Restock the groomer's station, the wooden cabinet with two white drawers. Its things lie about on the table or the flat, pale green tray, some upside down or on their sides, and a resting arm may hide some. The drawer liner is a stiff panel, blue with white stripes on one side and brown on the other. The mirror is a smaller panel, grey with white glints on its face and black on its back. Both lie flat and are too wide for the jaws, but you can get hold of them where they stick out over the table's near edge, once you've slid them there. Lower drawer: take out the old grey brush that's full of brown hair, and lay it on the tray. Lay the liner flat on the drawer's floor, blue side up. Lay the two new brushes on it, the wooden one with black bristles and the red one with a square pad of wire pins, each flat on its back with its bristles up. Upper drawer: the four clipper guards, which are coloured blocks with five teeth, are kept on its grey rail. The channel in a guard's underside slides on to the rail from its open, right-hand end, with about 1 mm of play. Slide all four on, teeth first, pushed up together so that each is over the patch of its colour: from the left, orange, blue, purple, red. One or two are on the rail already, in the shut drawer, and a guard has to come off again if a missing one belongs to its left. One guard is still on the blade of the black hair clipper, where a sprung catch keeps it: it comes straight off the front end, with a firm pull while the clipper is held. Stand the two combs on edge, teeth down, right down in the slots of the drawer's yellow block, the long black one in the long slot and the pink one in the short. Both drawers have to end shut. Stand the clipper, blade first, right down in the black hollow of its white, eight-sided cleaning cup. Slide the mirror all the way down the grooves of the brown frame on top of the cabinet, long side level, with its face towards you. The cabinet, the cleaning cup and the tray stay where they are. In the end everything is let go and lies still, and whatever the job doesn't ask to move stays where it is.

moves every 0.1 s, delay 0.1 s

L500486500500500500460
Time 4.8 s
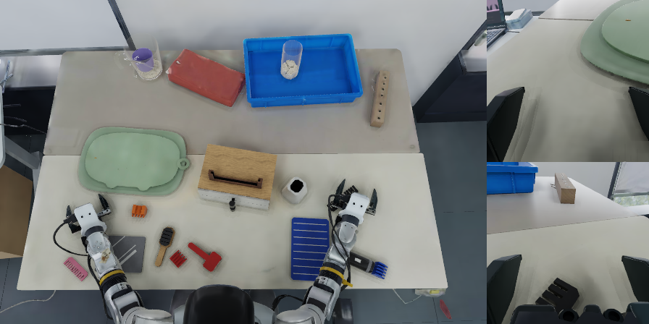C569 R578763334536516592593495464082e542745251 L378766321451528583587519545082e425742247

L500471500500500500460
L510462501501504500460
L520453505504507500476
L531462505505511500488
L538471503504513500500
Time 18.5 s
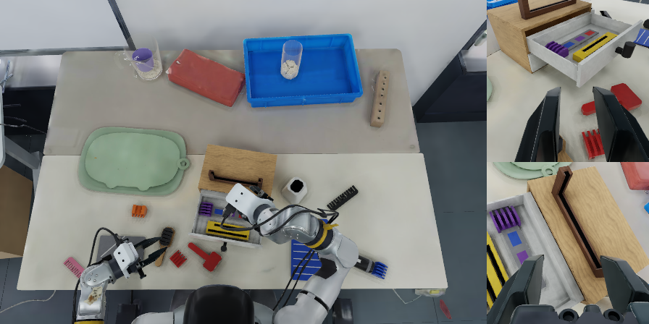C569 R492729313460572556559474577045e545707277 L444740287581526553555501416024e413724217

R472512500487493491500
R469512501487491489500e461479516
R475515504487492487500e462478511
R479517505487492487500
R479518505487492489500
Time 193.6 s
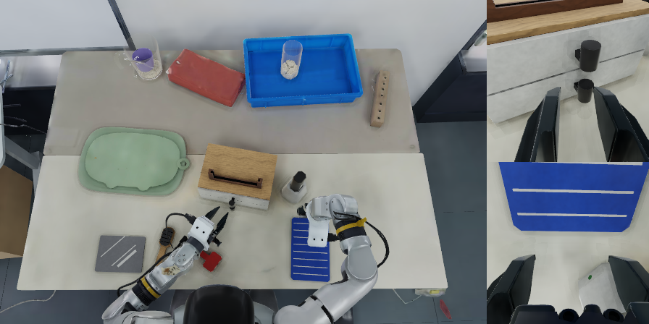C569 R546764311501599516400500506059e556705268 L481753311555524580582502443024e423741243

L505511490497502501500
L505510491497502501500
L505510491497502500500
L506510490496503500500
L504508493497502500500
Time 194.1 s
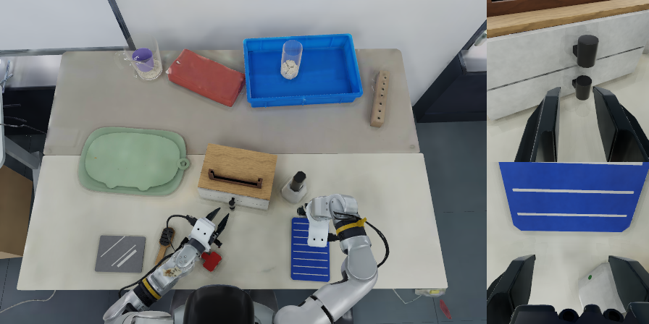C569 R546764311501599516400500506059e556705268 L481754310555525580582502443024e424741242

L503504495
L501503497
L501501498
hold
hold
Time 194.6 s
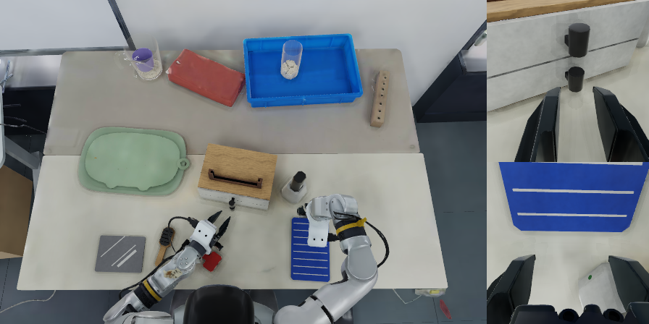C569 R546764311501599516400500506059e556705268 L482756308556526579581501442024e424741242

hold
hold
L505502506
L508504511
L509506514
L504506510
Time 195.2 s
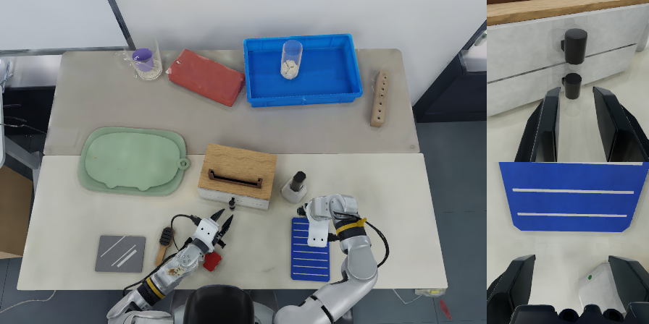C569 R546764311501599516400500506059e556705268 L484756310556526579581500442024e425742243

L504504508
L504503508
L505502509
L504503508
L504502508
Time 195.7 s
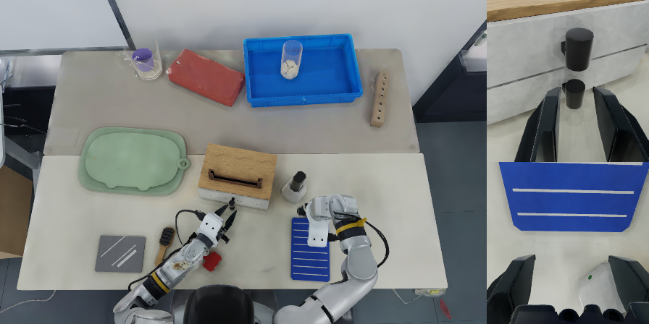C569 R546764311501599516400500506059e556705268 L486758313556526579581500442024e428743246

L504501508
L503500507
L502500505
L501499503
L501498502
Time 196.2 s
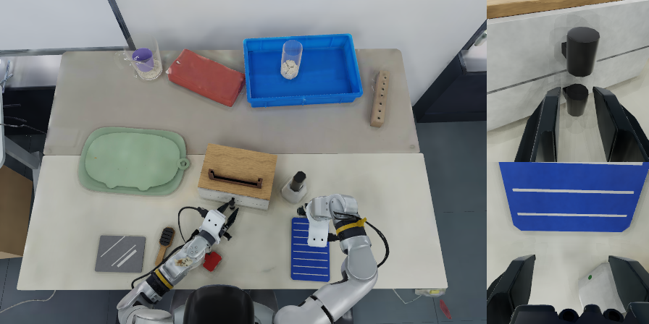C569 R546764311501599516400500506059e556705268 L488759315556527579582500442024e430744248

L501497502
L501497502
L500498502
hold
hold
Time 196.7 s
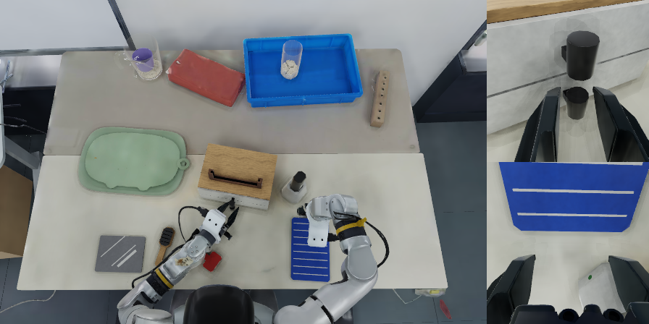C569 R546764311501599516400500506059e556705268 L488759316556527579581501442024e430744248

L500499498500501500487
L499500496500501501487
L497500482500504501492
L496500469500506500495
L494500460500507500495
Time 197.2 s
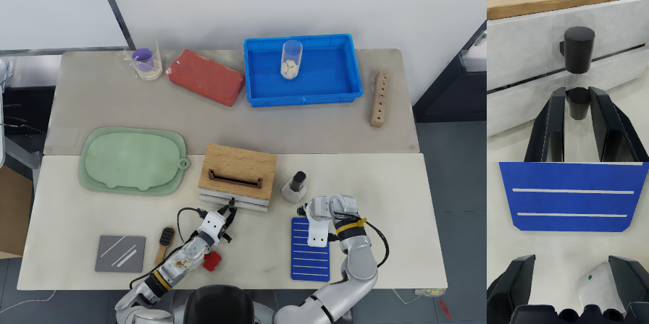C569 R546764311501599516400500506059e556705268 L487759313557527578580501440016e428743247

L494500458500507500495
L496499468500506500505
L496499471500505500500
L497500473500505500500
L497499472500505500500
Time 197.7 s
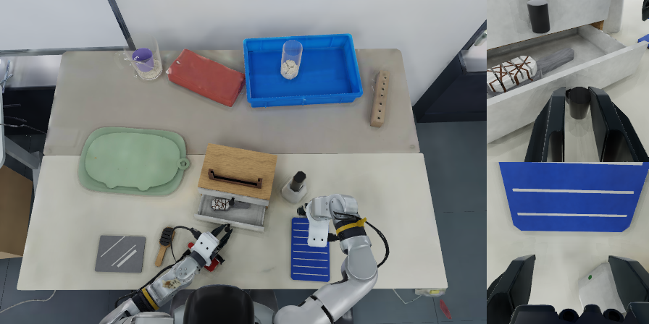C569 R546764311501599516400500506059e556705268 L484759299563527573575501434016e421740237

L498500477500505500500
L499500480500504500500
L500500483500504499500
L500500485499503499500
L500500486499503499500
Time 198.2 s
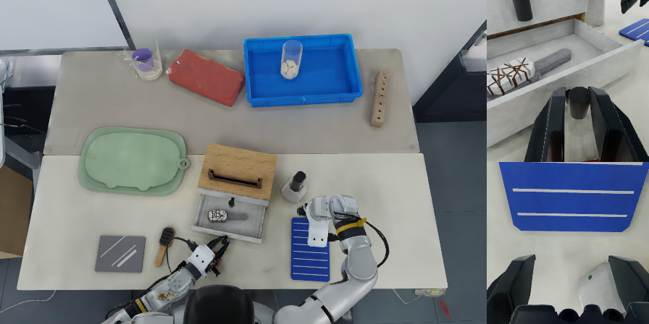C569 R546764311501599516400500506059e556705268 L483759291566526570573502431016e418737232

L500500486499503500500
L500500486499503500500
L500500486499503500500
L501500489
L501500492
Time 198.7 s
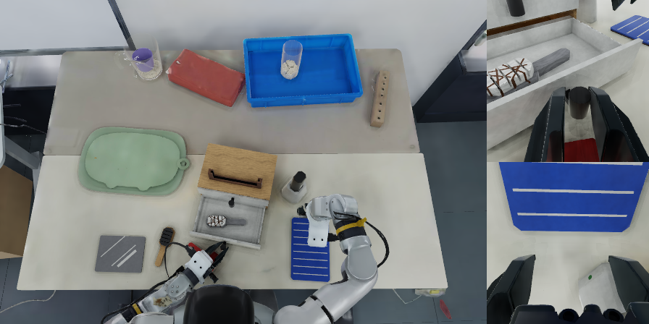C569 R546764311501599516400500506059e556705268 L482759288567527569571502430016e417735230

L502500494
L502500494
L502500494
L502500494
L502500496
L502500497
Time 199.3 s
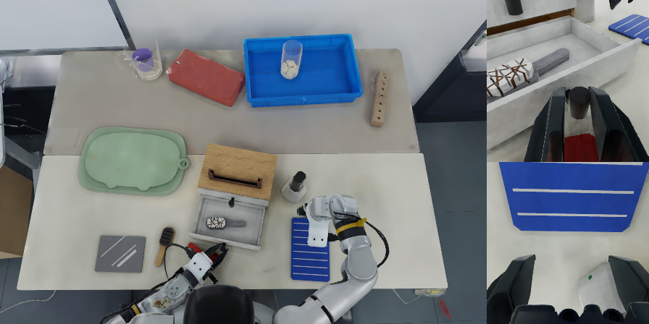C569 R546764311501599516400500506059e556705268 L482759287568527569571502429016e417735229

L501500498
L501500498
hold
hold
hold
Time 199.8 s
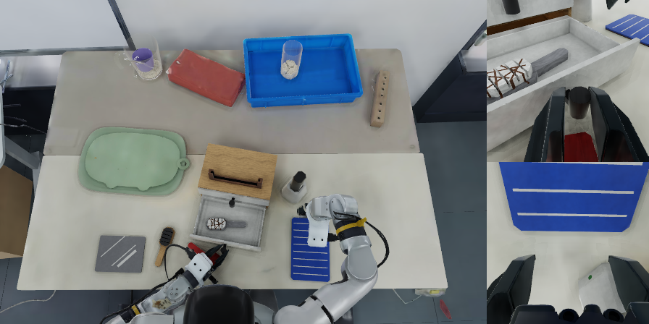C569 R546764311501599516400500506059e556705268 L482759286568527568570502429016e416734229

hold
L499498499500500500514
L499496499500500500507
L495487499500500501500
L490482500
L490480510498503507500
